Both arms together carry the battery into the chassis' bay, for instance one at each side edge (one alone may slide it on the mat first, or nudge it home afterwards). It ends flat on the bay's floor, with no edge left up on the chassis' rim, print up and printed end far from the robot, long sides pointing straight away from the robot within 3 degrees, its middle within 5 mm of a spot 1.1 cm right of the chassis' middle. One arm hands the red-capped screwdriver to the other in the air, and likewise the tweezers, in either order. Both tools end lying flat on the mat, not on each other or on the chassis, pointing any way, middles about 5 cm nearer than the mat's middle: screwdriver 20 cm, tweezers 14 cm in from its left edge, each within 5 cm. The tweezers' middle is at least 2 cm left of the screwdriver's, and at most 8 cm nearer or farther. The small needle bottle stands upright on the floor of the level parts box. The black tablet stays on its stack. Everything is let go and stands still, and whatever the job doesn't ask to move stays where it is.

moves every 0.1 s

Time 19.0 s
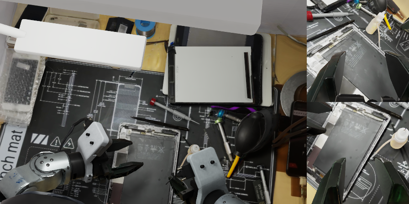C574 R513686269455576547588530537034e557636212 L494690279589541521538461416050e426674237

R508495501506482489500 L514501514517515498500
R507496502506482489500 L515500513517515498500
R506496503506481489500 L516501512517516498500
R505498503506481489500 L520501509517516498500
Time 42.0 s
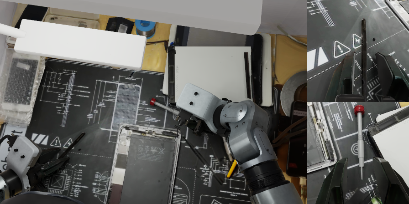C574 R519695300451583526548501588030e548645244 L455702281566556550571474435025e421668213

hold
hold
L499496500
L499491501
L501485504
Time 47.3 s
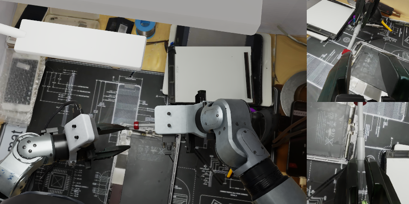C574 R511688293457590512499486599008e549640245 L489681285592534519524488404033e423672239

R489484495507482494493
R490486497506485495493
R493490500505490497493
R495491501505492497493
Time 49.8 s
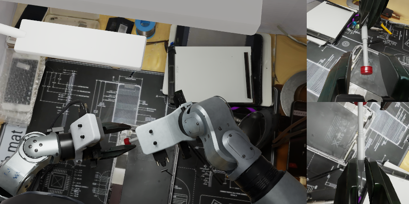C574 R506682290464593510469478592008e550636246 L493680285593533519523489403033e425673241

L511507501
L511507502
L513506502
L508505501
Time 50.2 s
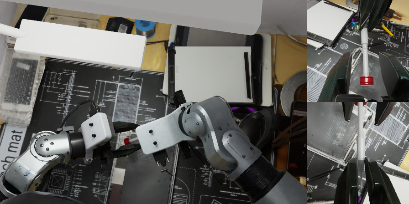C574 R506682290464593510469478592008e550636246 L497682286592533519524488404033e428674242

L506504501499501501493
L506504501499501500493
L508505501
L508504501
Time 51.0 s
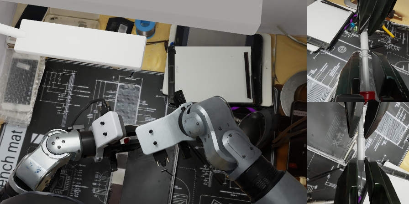C574 R506681290464593510469478592008e550636246 L501684287592534518524488404010e431674244

L501501500500500500487
L502500498500501500495
L501500498500501500495
L501500498500501500495
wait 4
R500500500500500500523
R500500500500500500523
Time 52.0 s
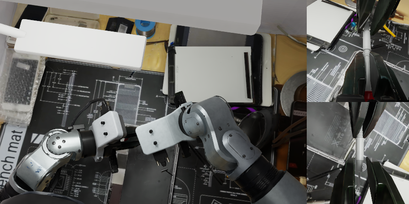C574 R506681290464593510469478592020e550636246 L501684287592534518523488403006e431674244

R499500500500500500517
L499500503
L499500503
L499500502
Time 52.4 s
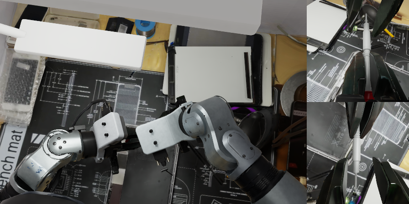C574 R506681290464593510469478593029e550636246 L501684286593534517522488403006e431674244

hold
R504489499
R508479498
R511471496
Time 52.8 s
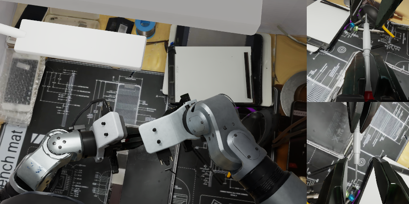C574 R508677290465593511469477592029e551634245 L501683286593534518523488403006e431674244

R509470495
R505480496 L489507509497495502495
R501491498 L477513517495491503495
R500498498e501490500 L469518523493488504495
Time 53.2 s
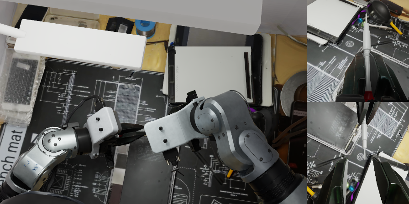C574 R510671289464593511469477592029e552630244 L496686291590537523530487405006e429674243

Re501489500 L465518515492486504495
R501501498 L463517506491485504495
R499504497 L468513501493487503495
L470507494494487503495
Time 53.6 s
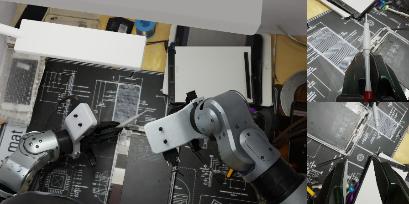C574 R510671289464593510468477592029e552628244 L484693293583545534547480414006e426674238

L469507487494487503495
L471506484494488503495
L473503481495488503495
Re500492501 L473502476494488503495
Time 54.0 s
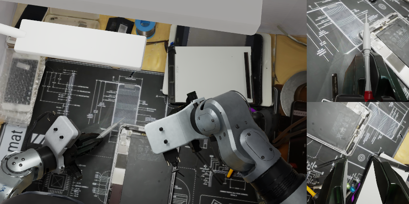C574 R510671289464593510469478592029e552628244 L473696287574552543561476424006e423672227

Re500491501 L472502472494487503495
L479506477496490502495
R500502499 L486510482497493502495
L495513491499497501495
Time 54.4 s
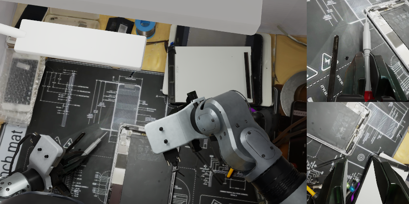C574 R510671289464593510469478592029e552626244 L466698279567556548570474433006e422669216

L498515496
L500512497
L501507496
L501503496
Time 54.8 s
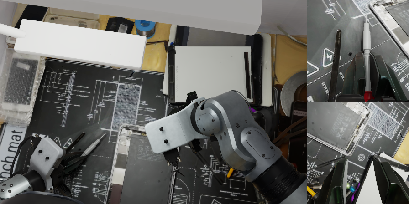C574 R510671289464593510469478592029e552626244 L466701280566556549571475434006e422669215

L501503496
L501503496499500500521
L501502496499500500521
L501501496499500500516
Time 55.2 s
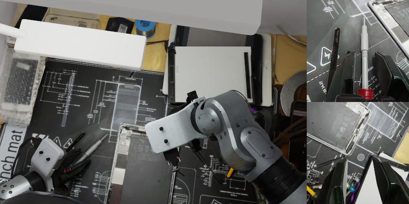C574 R510671289464593510469478592029e552626244 L466702279566556549570475434025e422669215

L500501498
hold
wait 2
L500496499
L500491500
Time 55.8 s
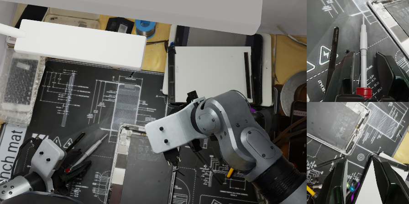C574 R510671289464593510469478592029e552626244 L466701279566557549571475434026e422669215

L501485505
L501482509
L501484509
L501488507
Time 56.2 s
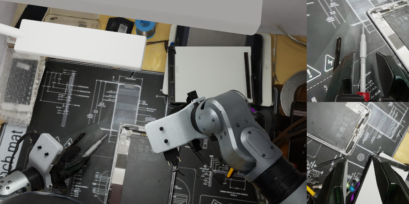C574 R510671289464593510469478592029e552626244 L466697281566558549571475434026e422670218

L501490507
Re500494501 L501491507
Re500494501 L501491506
L501492506
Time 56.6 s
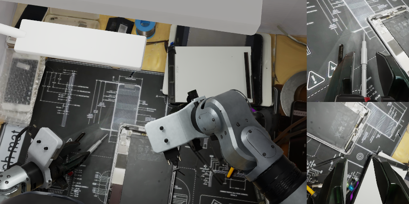C574 R510671289464593511469477592029e552625244 L466694283565558549571475434026e423671221

R499502498 L501492506
L501492506
L501494504e495499507
L501496502e494498504
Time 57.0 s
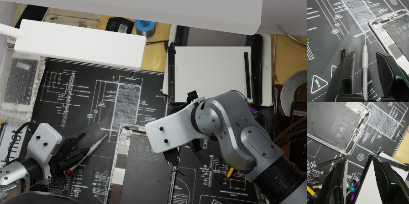C574 R510671289464593510469478592029e552625244 L466693284565558549571475434026e422672223

L501497501
L502497502
L501498502
L500498502
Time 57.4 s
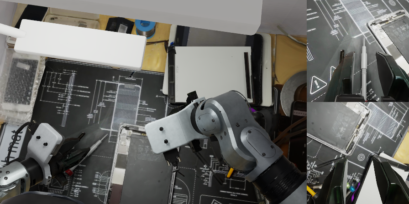C574 R510671289464593510469478592029e552625244 L467692284566558548571475434026e422671224

L500499501
L500498501
hold
hold
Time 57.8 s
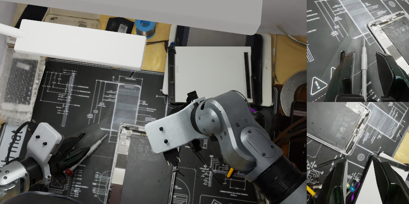C574 R510671289464593510469478592029e552624244 L467692284566557549571474434026e421671224

hold
hold
hold
hold
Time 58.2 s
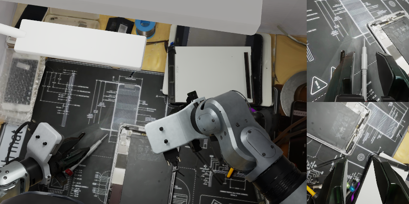C574 R510671289464593510469478592029e552624244 L467692284566557549571474434026e421671224

hold
hold
hold
hold
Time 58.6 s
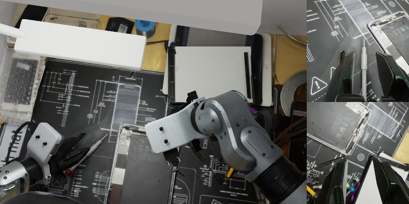C574 R510671289464593510469478592029e552624244 L467692284566557549571474434026e421671224

hold
hold
hold
hold
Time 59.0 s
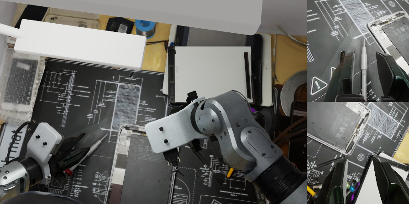C574 R510671289464593510469478592029e552624244 L467692284566557549571474434026e421671224

done
